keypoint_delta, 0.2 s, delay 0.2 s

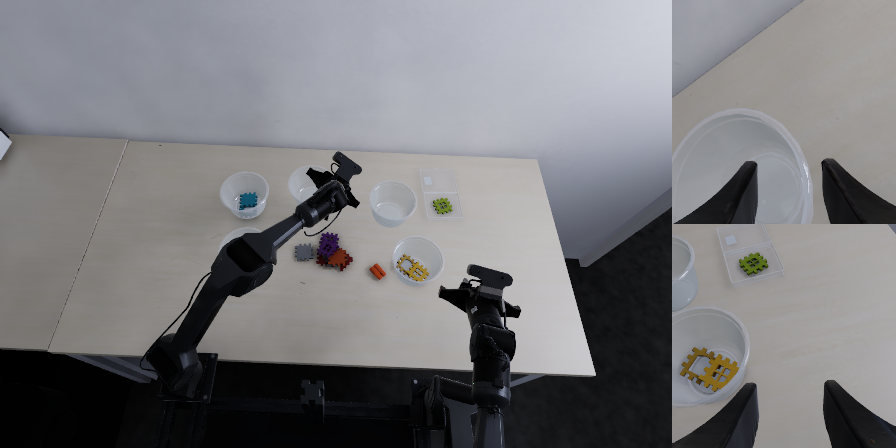R 330 835 323, 20 66 72, 96 0 -27, 36. L 16 931 665, 2 73 68, 82 37 -43, 37. Camera 1052, 2 87 50, 100 -2 0

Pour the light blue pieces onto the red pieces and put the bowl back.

R500500500496500501504500499 L396487464488504500475502492
